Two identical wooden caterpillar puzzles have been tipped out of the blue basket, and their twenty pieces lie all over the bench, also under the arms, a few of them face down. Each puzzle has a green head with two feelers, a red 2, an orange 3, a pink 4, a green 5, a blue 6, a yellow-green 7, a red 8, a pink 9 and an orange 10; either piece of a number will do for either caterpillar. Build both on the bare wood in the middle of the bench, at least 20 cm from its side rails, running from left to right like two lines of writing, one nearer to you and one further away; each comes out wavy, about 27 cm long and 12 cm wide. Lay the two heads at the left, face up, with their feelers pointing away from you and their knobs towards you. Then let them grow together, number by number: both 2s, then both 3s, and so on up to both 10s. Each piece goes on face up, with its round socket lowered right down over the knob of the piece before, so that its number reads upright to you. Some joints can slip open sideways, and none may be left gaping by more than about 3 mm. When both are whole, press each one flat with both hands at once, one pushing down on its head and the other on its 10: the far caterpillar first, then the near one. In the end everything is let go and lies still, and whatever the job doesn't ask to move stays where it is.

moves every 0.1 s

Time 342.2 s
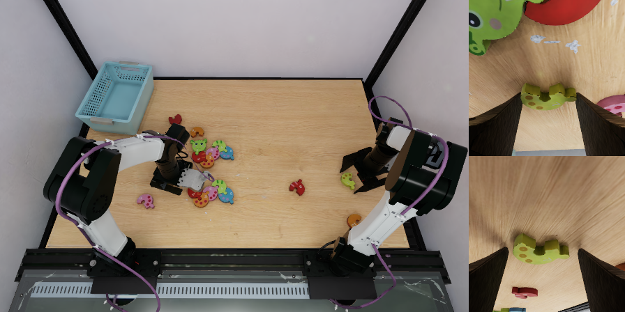C559 R598712350499600500535501406081 L441712348500600500471500404061

L500500500500500500488
L500500500500500500488
L500500500500500500488
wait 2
L500492500501500500490
L500485500502500499490
L503468506507500497490
L506452512512500495490
L507448513513499494490
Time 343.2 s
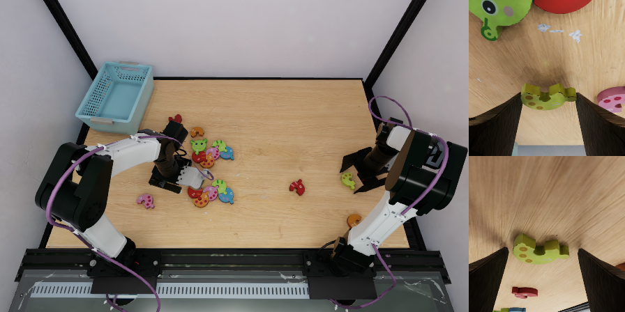C559 R598712350499600500535501406081 L442705350503600506471507405061

L507453513513498494490
L510467512510493495490
L512478510507488495490
L517481510506481494490
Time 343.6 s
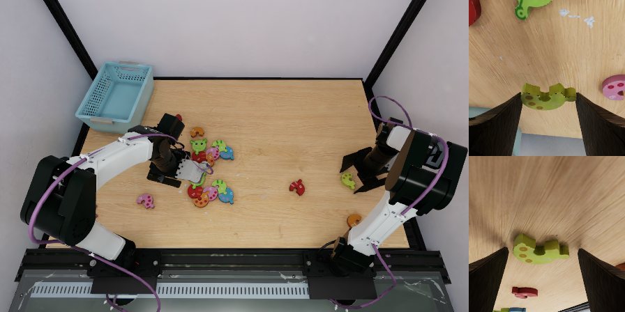C559 R598712350499600500535501406081 L443698352506599514476515404061

L521480511507476493490
L525480511507473493490
L526481511507471493490
L526483512507469493490
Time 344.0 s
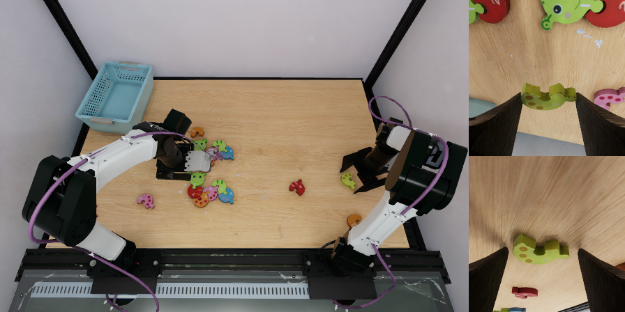C559 R598712350499600500535501406081 L449694353509598519498519402061

L525485511507468493490
L525485511507468493490
L526485512508468493490
L527484514508468493490
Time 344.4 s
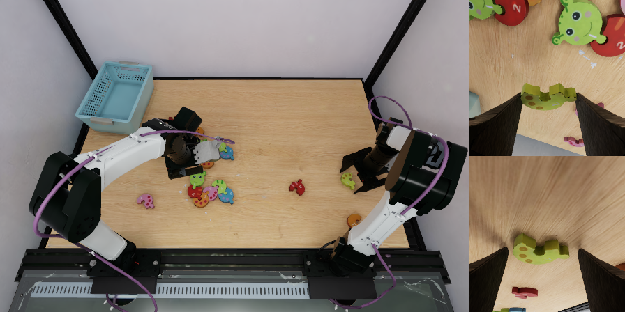C559 R598712350499600500535501406081 L454693353508597523521521404061

L527485514508467493490
L527486514508467493490
L526487512508467493490
L525488511507468493490
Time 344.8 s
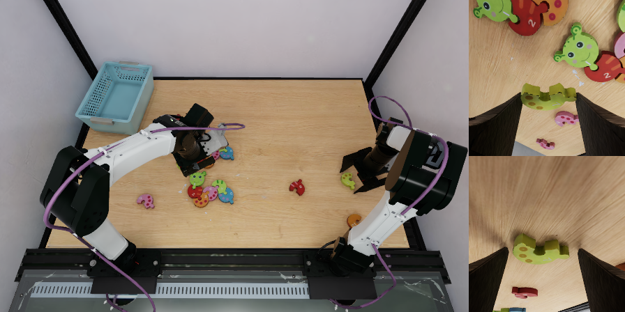C559 R598712350499600500535501406081 L461691355506596527547522414061

L525489510507468494490
L524490510507468494490
L524491508507468495490
L523492508507468495490
